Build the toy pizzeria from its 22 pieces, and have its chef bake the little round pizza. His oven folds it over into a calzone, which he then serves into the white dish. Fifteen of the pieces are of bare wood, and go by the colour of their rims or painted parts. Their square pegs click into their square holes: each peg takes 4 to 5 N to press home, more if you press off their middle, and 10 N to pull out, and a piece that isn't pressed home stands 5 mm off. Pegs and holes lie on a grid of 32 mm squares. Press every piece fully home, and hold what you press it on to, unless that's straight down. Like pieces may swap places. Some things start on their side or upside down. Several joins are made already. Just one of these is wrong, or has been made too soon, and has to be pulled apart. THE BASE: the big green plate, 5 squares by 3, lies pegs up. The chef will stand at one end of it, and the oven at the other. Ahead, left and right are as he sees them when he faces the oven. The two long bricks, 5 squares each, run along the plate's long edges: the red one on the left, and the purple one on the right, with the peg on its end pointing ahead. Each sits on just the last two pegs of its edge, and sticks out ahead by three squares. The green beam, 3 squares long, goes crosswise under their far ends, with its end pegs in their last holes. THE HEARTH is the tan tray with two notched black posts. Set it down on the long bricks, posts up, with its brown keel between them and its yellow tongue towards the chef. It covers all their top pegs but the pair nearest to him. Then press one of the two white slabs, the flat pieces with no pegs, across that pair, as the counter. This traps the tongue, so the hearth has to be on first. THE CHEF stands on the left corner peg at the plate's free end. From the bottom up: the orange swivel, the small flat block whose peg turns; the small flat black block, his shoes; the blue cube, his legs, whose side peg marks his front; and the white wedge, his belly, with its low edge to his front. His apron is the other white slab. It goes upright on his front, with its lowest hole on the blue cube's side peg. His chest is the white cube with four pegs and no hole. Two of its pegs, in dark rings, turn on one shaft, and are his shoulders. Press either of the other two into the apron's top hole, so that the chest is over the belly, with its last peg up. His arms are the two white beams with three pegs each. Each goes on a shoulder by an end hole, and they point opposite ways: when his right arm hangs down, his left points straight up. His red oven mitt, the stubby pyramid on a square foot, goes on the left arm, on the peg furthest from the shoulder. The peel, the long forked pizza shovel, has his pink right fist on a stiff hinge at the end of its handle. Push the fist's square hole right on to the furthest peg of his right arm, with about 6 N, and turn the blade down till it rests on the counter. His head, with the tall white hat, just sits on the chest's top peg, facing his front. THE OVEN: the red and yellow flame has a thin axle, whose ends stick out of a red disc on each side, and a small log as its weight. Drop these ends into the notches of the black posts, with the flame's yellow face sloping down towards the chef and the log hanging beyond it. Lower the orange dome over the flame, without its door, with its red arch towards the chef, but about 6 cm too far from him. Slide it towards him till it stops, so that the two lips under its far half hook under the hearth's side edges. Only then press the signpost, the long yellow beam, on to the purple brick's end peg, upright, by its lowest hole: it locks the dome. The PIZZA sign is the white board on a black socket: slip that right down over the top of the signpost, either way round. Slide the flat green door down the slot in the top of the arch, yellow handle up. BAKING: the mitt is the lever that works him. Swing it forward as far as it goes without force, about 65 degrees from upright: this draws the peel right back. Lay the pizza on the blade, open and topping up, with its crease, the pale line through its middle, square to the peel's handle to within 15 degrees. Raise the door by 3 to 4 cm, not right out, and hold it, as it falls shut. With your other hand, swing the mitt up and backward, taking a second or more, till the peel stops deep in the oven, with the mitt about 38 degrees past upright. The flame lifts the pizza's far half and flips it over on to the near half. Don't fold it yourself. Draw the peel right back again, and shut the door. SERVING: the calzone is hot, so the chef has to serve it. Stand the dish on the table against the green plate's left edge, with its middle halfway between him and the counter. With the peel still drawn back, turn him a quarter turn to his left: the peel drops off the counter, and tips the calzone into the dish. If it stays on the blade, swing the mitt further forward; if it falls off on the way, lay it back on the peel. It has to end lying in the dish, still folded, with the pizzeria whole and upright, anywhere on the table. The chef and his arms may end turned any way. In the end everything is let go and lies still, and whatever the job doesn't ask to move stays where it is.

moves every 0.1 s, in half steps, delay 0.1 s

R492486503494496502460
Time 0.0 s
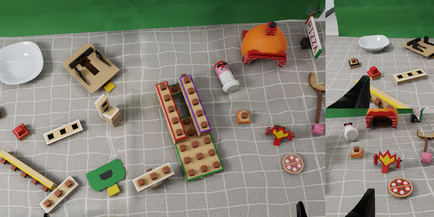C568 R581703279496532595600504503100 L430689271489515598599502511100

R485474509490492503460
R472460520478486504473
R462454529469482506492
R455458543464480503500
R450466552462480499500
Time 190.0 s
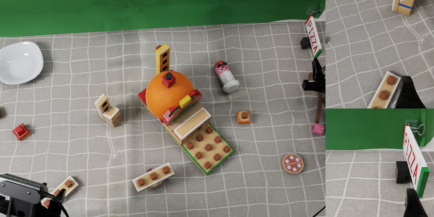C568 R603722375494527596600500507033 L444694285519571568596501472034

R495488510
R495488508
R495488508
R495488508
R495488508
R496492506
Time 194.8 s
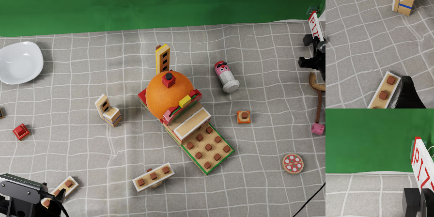C568 R600719388492527596600501508006 L444694285519571568596501472034

R437452457502488500495
R435452459502486502495
R428454467502484502495
R422456472502484502495
R418456476502482502495
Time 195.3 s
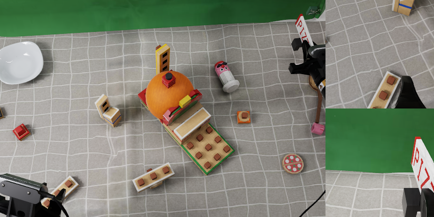C568 R587711381483527595598502517006 L444694285519571568596501472034

R443470484500488502495
R445474486498488502495
R437474485498488500495
R425470482498486500495
R443476486498488500495
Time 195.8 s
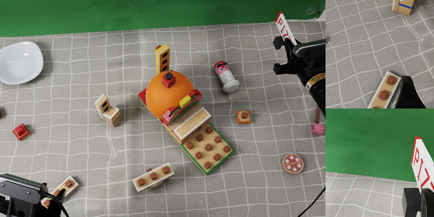C568 R573705379473527593596502527006 L444694285519571568596501472034

R443476486498488500495
R437472485498488500495
R429466485498486500495
R445470488500490500495
R445466486500490500495
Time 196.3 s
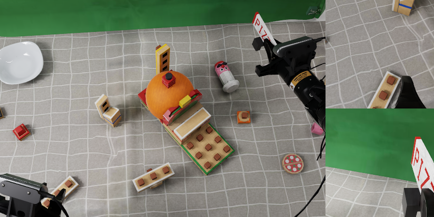C568 R559701376464529589593503537006 L444694285519571568596501472034

R441462484502490500495
R431456481500488500495
R447464486502490500495
R447462484502490500495
R441460480502490500495
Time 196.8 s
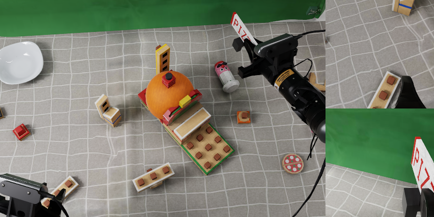C568 R548696373458529586590503543006 L444694285519571568596501472034

R436454475502490500495
R449462480502492500495
R451460478502490500495
R446458474502490500495
R438452469502490498495
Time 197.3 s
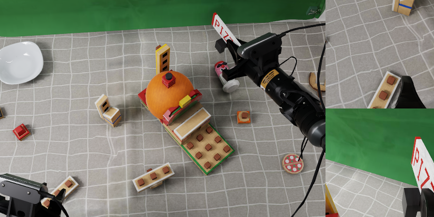C568 R535690368451530582586503550006 L444694285519571568596501472034

R452462476504492498495
R452460476504492500495
R446458474504492500495
R440452470504492500495
R428448471504490500495
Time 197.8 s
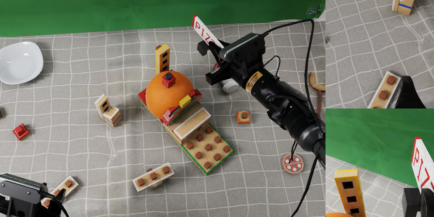C568 R523684363445529579583502556006 L444694285519571568596501472034

R426448474504490500495
R429452479504490500495
R453466487504494500495
R460478499
R461488511504498500495
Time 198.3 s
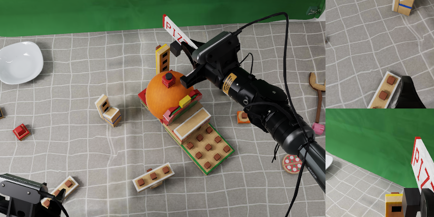C568 R509676359440526575578501562006 L444694285519571568596501472034

R461496515
R465504513
R475506510
R485510509
R493514508
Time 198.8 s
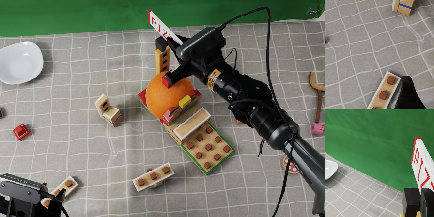C568 R502675361438525575577501564006 L444694285519571568596501472034

R495518508500500500495
R497516508
R498516506
R498516502
R500516502
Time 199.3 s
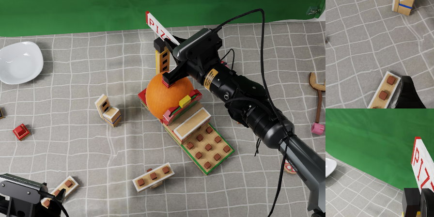C568 R501678362439525575577500563006 L444694285519571568596501472034

R500516500
R500514500
R500510500
R500508500
R500508500
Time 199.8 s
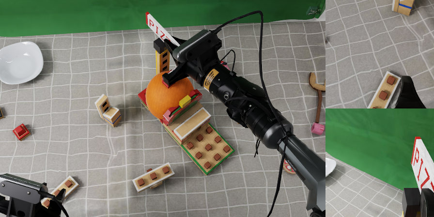C568 R501679362439525575577500563006 L444694285519571568596501472034

R500508500
R500508500
R500508500
R500508500
R500508500
R500506498
R500506498
R500506500
R500504500
R500504500
R500504500
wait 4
R500504500
R502506500
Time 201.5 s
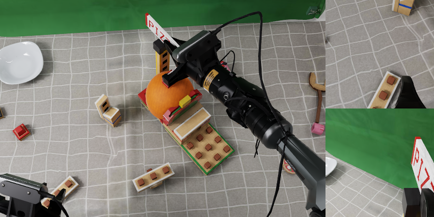C568 R501680362438525575577501563006 L444694285519571568596501472034

R500508500
R500508500
R500508500
R500508500
R500508500500500498495
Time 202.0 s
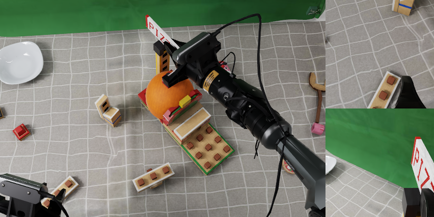C568 R501681362439525575577501563006 L444694285519571568596501472034

R500510500498502498495
R502510500
R502510500
R502508500
R502508500
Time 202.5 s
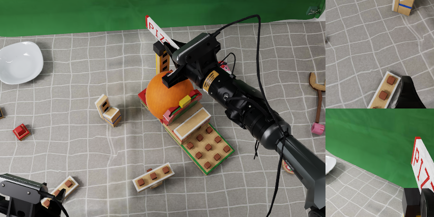C568 R501681362439525575577501563006 L444694285519571568596501472034

R502508500
R502508500
R502508500
R502508500
R502508500
R502508500
R502508500
R500508500
R500508500
R502508500
R502508500
R502508500
R502508500
R500504500
R496502498500500498495
R498502498
R498504498
R498508500498500498495
R498510500
R500514500496500498495
R500518500496502496495
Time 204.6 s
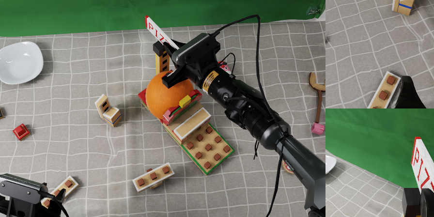C568 R501682362439525575577501563006 L444694285519571568596501472034

R502520502496502496495
R504522502496502496495
R504508502
R502488502502500500495
R502484502
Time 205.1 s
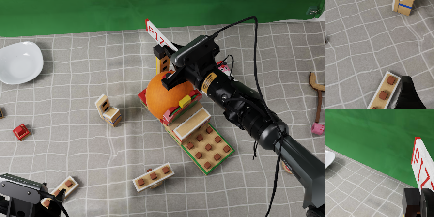C568 R501685361439528574578501563006 L444694285519571568596501472034

R502484502
R502484502
R502484502
R502484502
R502484502
R502484502
R502484502
R502484502
R502484502
R502486502
R502486502
R500486500
R500486500
R500488500
R502488502
R502488502
R500488500
R500486500
R500486500
R502494500
R502500500
hold
R500506498
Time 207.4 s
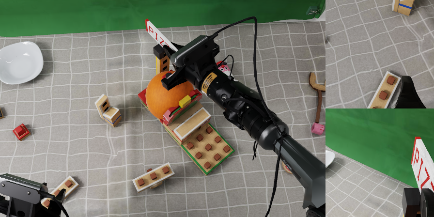C568 R501684361439527575578500563006 L444694285519571568596501472034

R500512496502500502495
R500512496
R500512498
R500512500
R500514500
